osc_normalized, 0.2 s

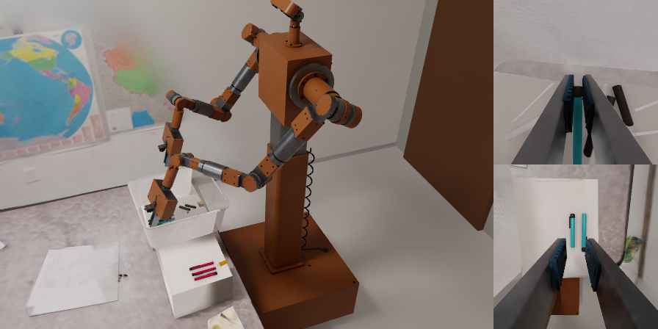R 471 -238 229, 29 0 -96, 1 -100 0, 21. L 599 63 157, 42 7 -91, 15 -99 0, 8. Base. Camera 726 1520 1408, -28 -78 -56, -94 34 0

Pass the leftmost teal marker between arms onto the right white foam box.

[0.004, 0.001, 0.015, 0.001, -0.007, 0.001, 0.55, -0.028, -0.002, 0.134, 0.001, 0.004, 0.002, 1.00, 0.000, 0.000, 0.000]
